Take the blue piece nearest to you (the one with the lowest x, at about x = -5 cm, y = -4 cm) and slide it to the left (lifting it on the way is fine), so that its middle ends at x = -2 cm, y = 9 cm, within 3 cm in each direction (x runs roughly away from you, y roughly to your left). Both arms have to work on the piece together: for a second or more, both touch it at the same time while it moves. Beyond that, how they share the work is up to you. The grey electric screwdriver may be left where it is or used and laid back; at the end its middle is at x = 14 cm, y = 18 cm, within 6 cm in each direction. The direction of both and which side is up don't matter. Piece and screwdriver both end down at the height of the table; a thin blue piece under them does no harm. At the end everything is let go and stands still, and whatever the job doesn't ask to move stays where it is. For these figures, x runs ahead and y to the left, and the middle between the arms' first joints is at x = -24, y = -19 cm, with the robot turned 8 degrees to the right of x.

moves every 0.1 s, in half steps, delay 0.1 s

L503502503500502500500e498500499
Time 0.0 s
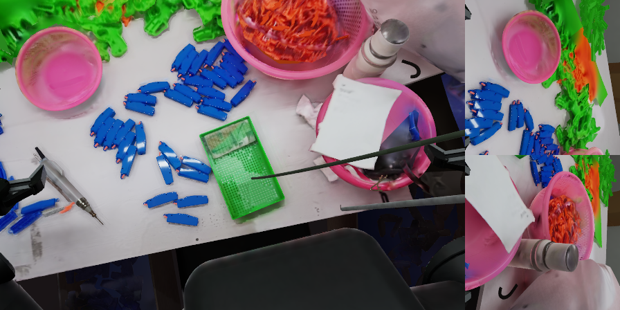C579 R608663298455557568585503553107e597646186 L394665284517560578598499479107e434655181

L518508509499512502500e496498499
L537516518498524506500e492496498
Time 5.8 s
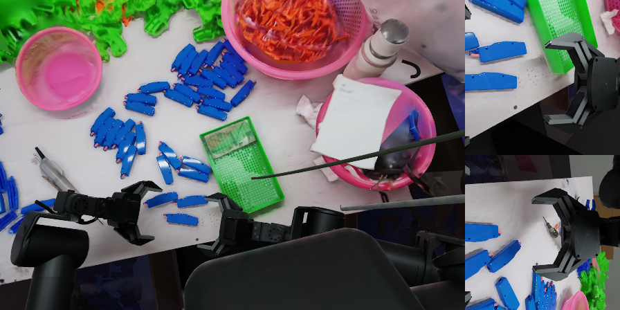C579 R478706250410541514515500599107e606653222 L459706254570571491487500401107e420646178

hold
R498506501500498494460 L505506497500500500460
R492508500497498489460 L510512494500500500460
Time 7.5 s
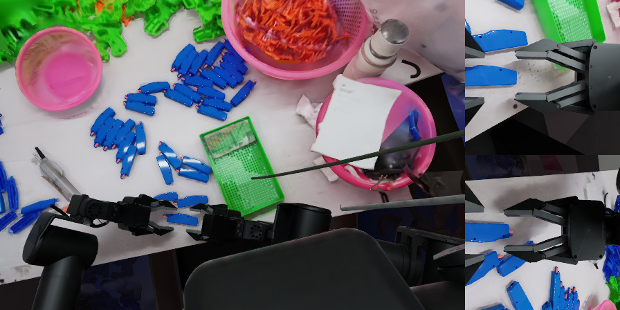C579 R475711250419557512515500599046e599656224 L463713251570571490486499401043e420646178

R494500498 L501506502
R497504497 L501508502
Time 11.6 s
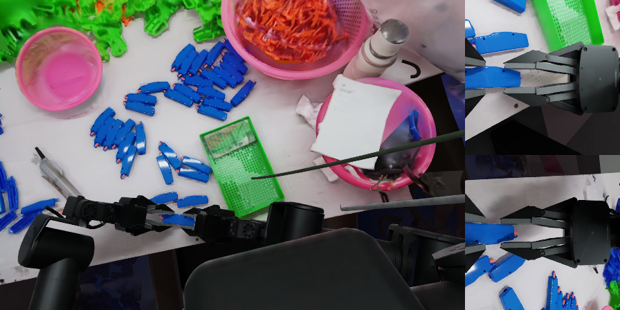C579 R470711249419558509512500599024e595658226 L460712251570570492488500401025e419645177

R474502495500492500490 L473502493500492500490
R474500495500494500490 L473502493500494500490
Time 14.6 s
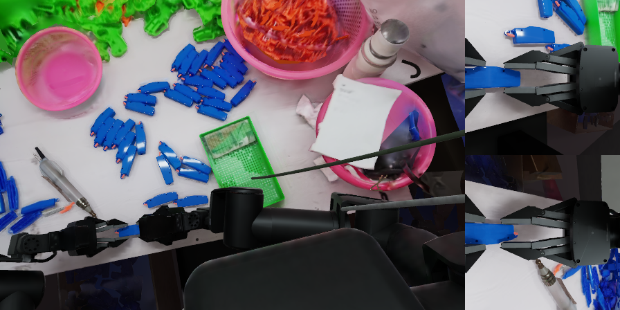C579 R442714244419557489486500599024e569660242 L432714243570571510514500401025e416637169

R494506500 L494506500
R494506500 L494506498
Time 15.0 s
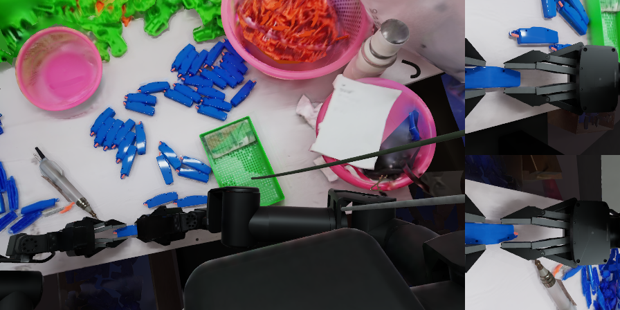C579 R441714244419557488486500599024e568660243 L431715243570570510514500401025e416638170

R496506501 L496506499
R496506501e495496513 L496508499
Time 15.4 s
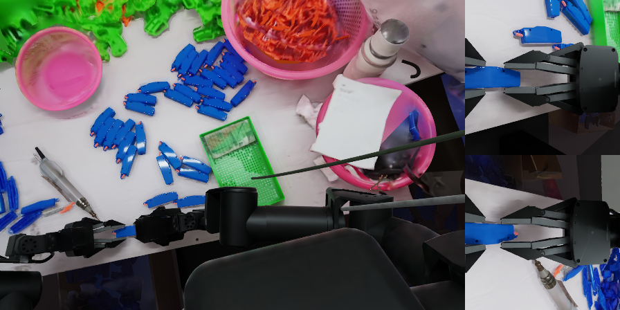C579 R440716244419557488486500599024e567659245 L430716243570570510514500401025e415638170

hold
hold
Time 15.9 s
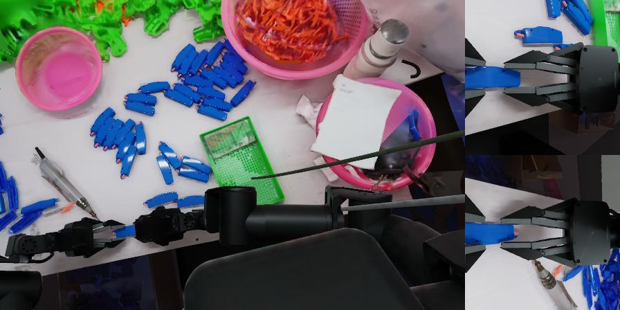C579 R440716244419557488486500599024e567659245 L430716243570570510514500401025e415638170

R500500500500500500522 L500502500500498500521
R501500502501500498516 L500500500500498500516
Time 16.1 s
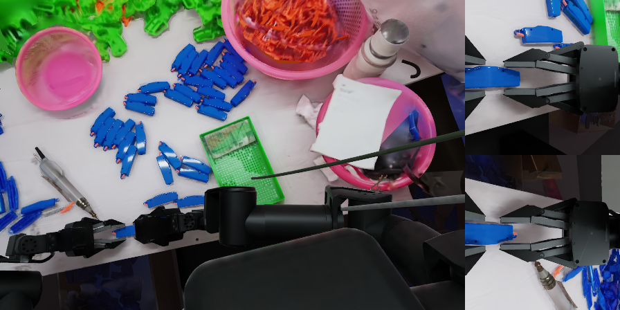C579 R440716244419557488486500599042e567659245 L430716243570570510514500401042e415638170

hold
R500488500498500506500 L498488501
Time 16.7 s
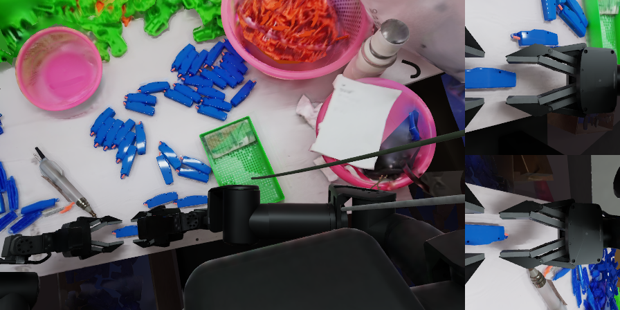C579 R440711244415551487485500599044e570659246 L430712243570570511515500401044e415636168

R512476503499500512500 L492474498
R512478503499500512500 L490472497
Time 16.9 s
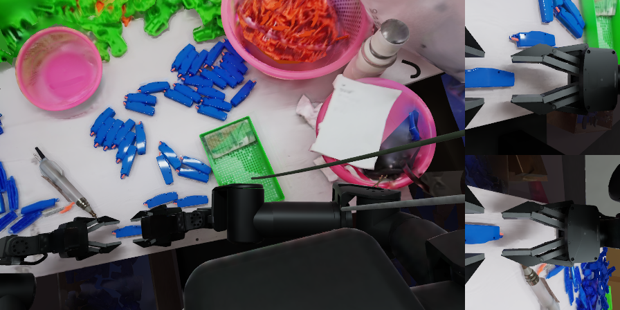C579 R441707244412546487485499599044e572659247 L429709243570570511515500401044e414635167

R514480502497500510500 L488474497
R510488501 L492484498
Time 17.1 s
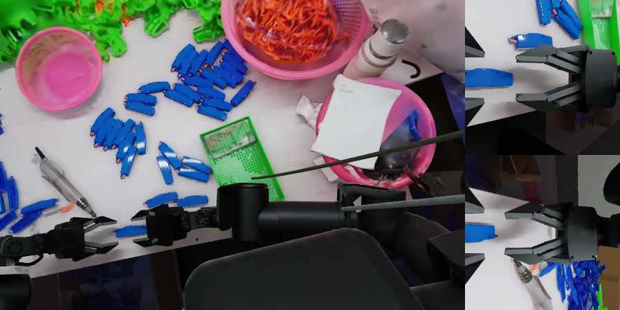C579 R442705244411543487485499599044e574659246 L428706243570570511515500401044e414634167

R506498500 L498494499
hold
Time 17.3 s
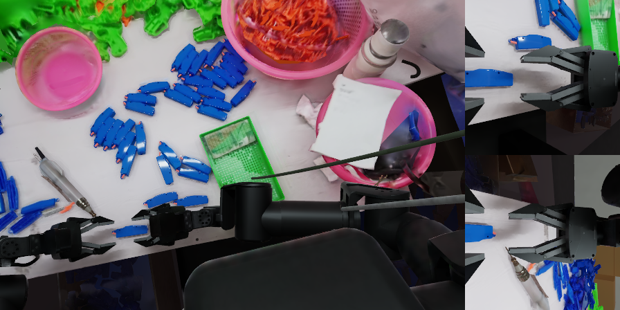C579 R442704244410542487485499599044e575659246 L427706243570571511515500401044e414633166

R502504501
R502504501
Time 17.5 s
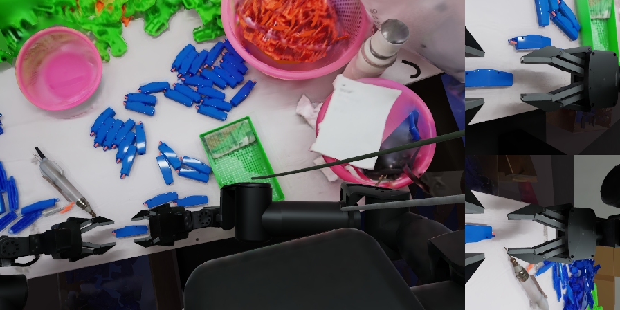C579 R442704244410542486485499599044e575659246 L427706243570571511515500401044e414633166

hold
hold
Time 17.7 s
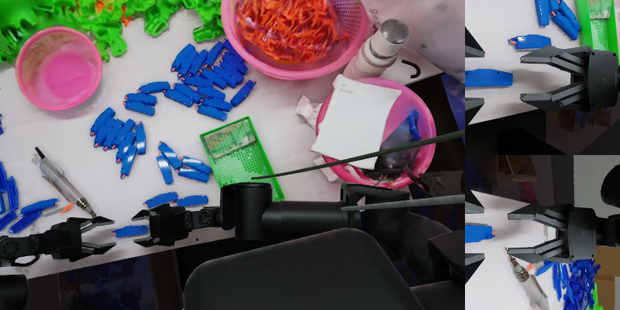C579 R442705244410542487485500599044e575659246 L428706243570570510515500401044e414633166

hold
hold
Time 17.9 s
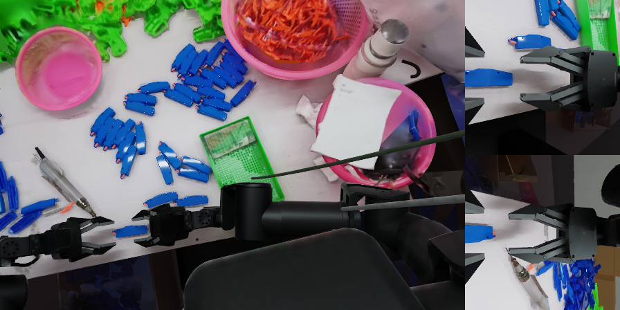C579 R442705244410542487485500599044e575659246 L428706243570570510515500401044e414633166

hold
hold
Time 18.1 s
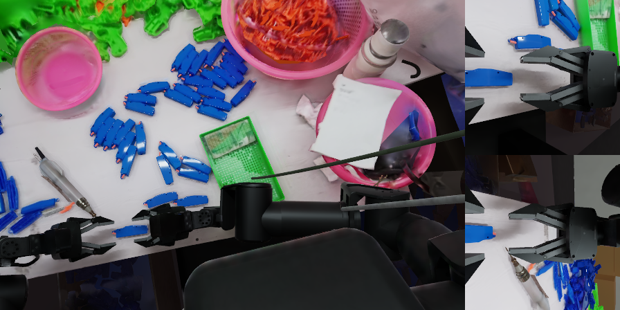C579 R442705244410542487485500599044e575659246 L428706243570570510515500401044e414633166

hold
hold
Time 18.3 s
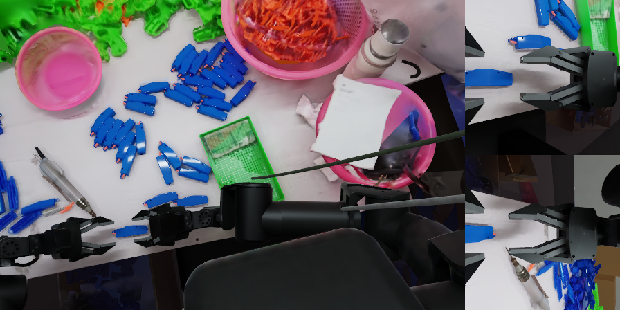C579 R442705244410542487485500599044e575659246 L428706243570570510515500401044e414633166

hold
hold
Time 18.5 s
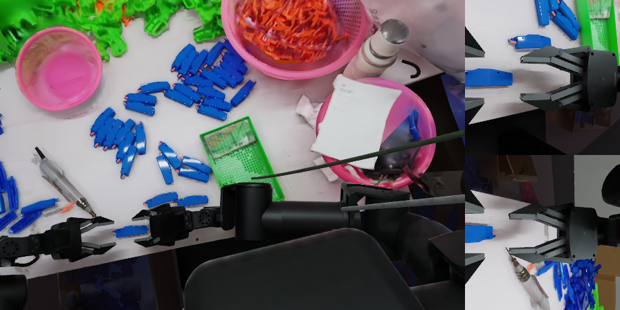C579 R442705244410542487485500599044e575659246 L428706243570570510515500401044e414633166

done
